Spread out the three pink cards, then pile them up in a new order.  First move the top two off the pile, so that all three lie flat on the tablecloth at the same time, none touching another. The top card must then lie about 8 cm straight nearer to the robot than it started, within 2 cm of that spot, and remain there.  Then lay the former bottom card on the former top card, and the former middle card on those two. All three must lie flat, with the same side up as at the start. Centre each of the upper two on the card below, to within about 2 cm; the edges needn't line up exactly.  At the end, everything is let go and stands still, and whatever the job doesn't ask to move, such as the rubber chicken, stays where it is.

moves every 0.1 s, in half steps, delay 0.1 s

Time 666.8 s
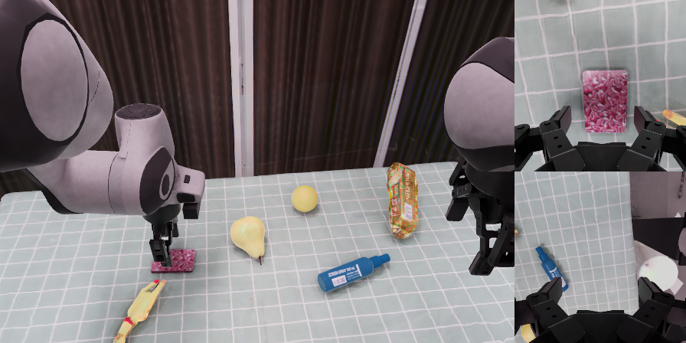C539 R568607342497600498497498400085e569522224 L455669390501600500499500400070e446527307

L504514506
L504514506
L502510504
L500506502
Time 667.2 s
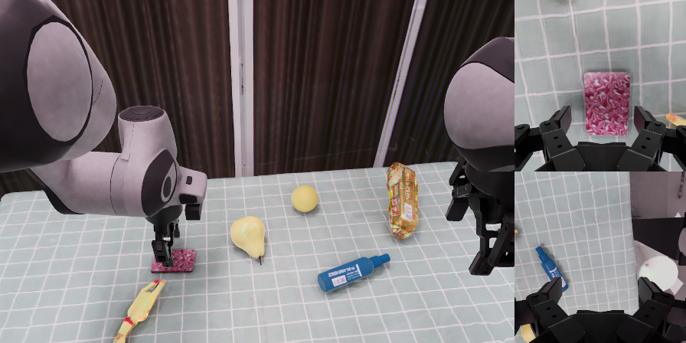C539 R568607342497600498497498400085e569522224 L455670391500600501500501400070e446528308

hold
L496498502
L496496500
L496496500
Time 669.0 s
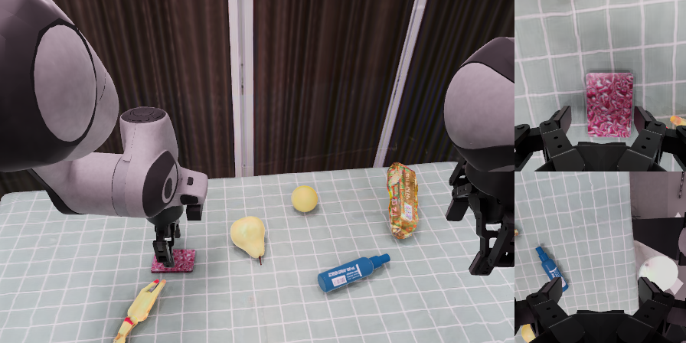C539 R568607342497600498497498400085e569522224 L455671392500600501500501400071e447528308

L506466494
L513466489
L520478481496498500460
L524490476496498500460
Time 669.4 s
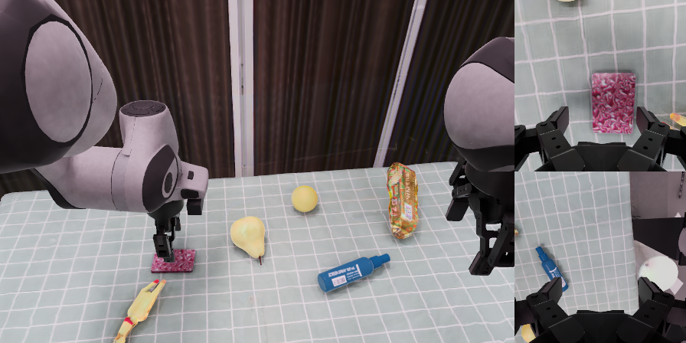C539 R568607342497600498497498400085e569522224 L456667393500600503500503400071e447527307

L522504476496498500460
L518512477496496500460
L511516483496496500460
L505520488498498500469
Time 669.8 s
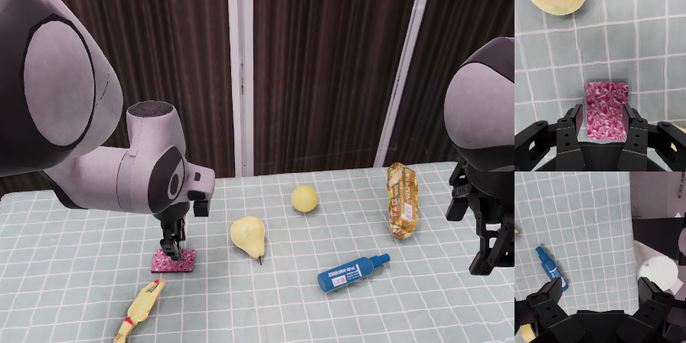C539 R568607342497600498497498400085e569522224 L459667391500600501500501400041e448527306

L502522494498498500478
L502526496498498500487
L502530500
L502532502
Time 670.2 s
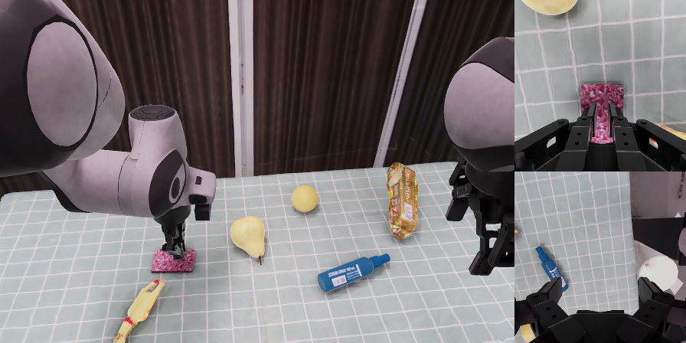C539 R568607342497600498497498400085e569522224 L459669389500600500501500400014e448527306

L502532504
L502530506
L502522506
L501516508
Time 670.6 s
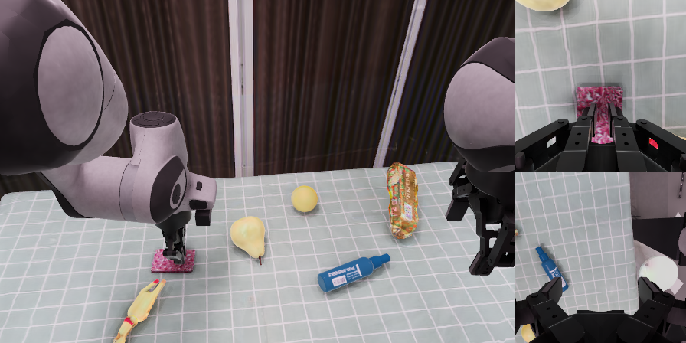C539 R568607342497600498497498400085e569522224 L459672388500600499501500400014e448528308

L501512508
L501510508
L501510508
L501510508
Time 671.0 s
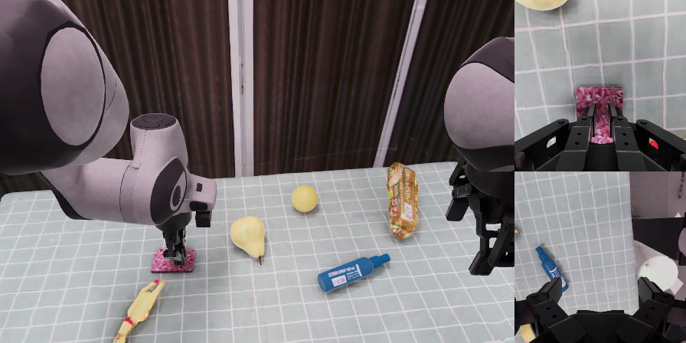C539 R568607342497600498497498400085e569522224 L459673389500600500501500400014e448529309

L502508506
L502506506
L502502506
hold
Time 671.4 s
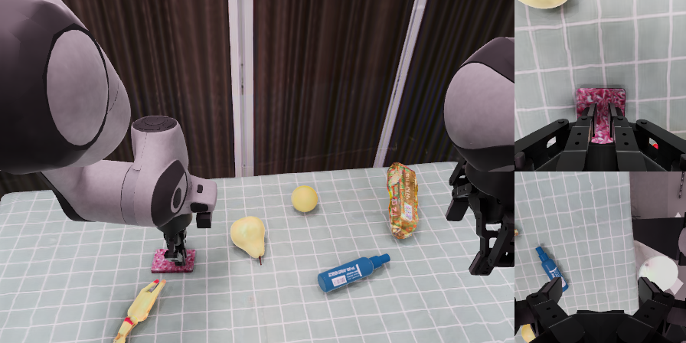C539 R568607342497600498497498400085e569522224 L459674389500600500502500400014e448529309

hold
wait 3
L505498492500504500500
L509496487500508500500
L518496475500518500500
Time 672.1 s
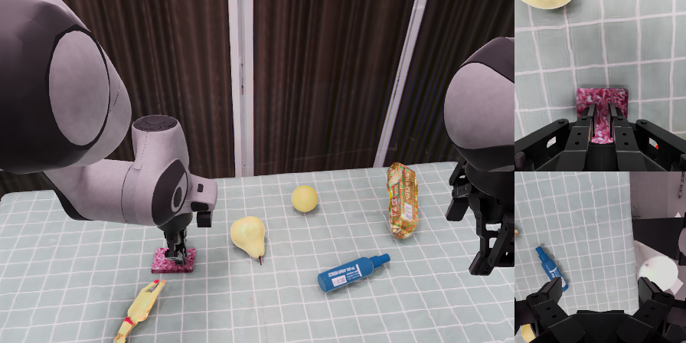C539 R568607342497600498497498400085e569522224 L459674390499600500501500400014e448529310

L527494462500528500500
L530492444500540498500
L529490432500546498500
L520488419500552498500
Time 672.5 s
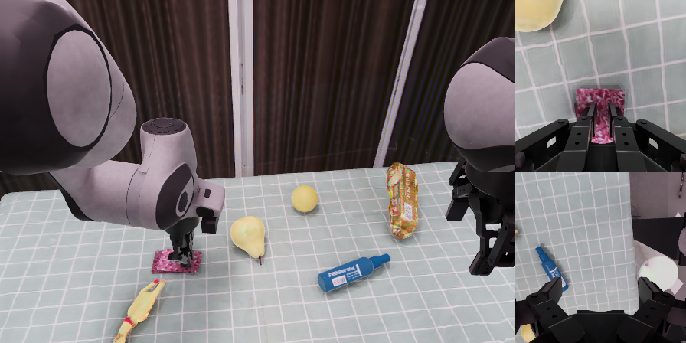C539 R568607342497600498497498400085e569522224 L464674387499600501486500401014e449529308

L511490413500556498500
L499490412500554498500
L488488419500548500500
L484488428500540500500
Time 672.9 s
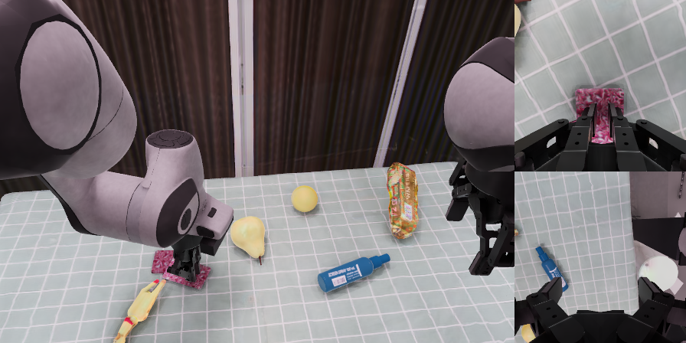C539 R568607342497600498497498400085e569522224 L467674377500600500463500407014e449526305

L481490440500534500500
L482490448500528498500
L484492455502524498500
L483492459502522498500
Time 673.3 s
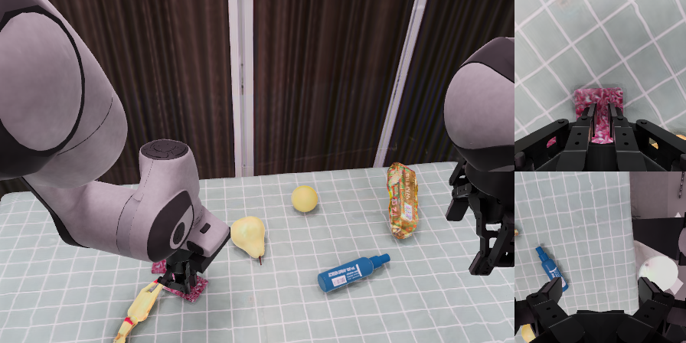C539 R568607342497600498497498400085e569522224 L465674372500600500451500413014e448524302

L485492463502518500500
L485494465500518500500
L485496465500518500500
L486496469500516498500
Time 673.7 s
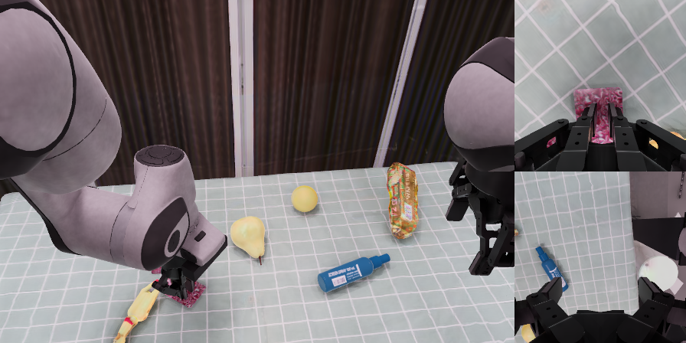C539 R568607342497600498497498400085e569522224 L464674369500600500445500416014e447524301

L488496471500512498500
L488494475500508498500
L490494477500506500500
L492494477
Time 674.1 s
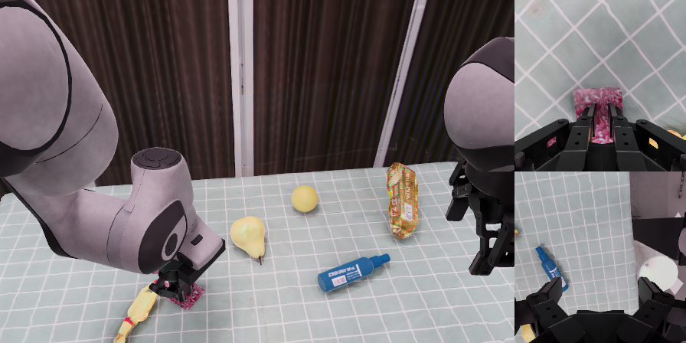C539 R568607342497600498497498400085e569522224 L464675368500600501443500418014e447523300

L492494477
L492494479
L493494487
L496494496
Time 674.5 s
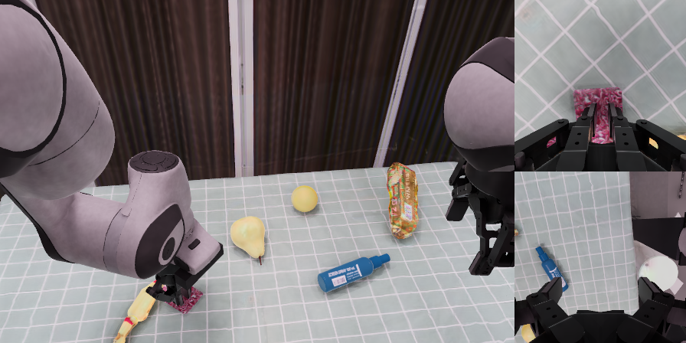C539 R568607342497600498497498400085e569522224 L463675365500600500441500419014e447523299

L500496502
L504496506
L504498506
L504498504
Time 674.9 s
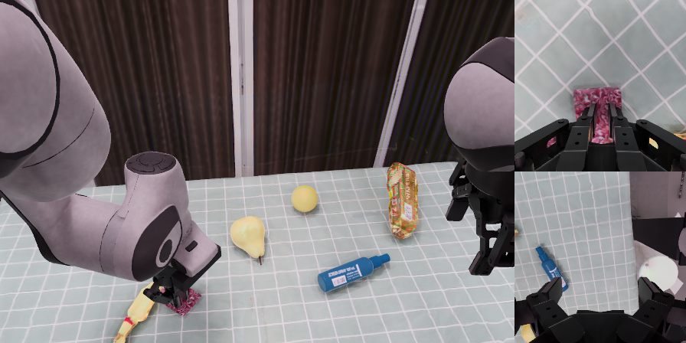C539 R568607342497600498497498400085e569522224 L462674365500600500441500419014e446522298

L502500504
L502500504
hold
hold
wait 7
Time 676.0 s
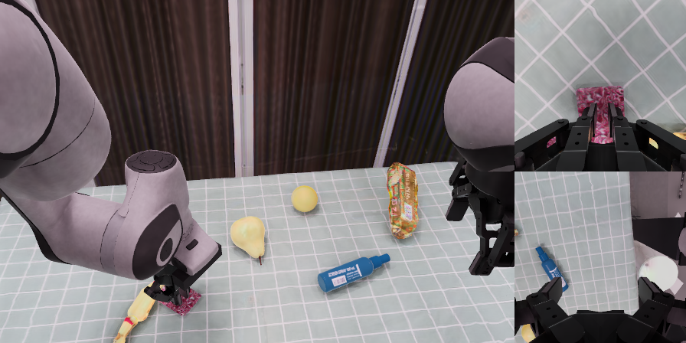C539 R568607342497600498497498400085e569522224 L463674366500600501441501419014e447522298

hold
L502484496
L502466494
L502472498498488500500
L498482500498478500500
L501482518498468502500
